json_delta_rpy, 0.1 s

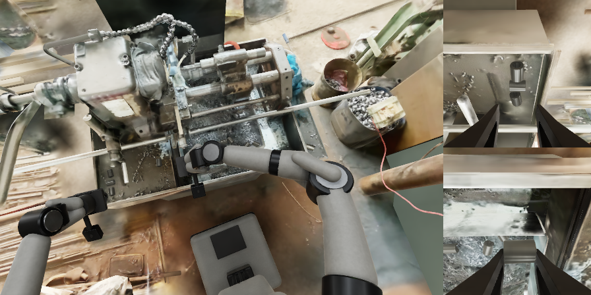R 448 13 158, 12 3 -99, 12 99 4, 28. L 448 335 209, 28 -3 -96, 12 99 1, 35. Camera 256 -22 986, 26 -10 -96, -35 -94 0

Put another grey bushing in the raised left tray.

{"right": {"position": {"x": 2.0, "y": 13.2, "z": 0.6}, "rotation": {"roll": -0.2, "pitch": -0.6, "yaw": 0.0}, "grip": 0.00}}
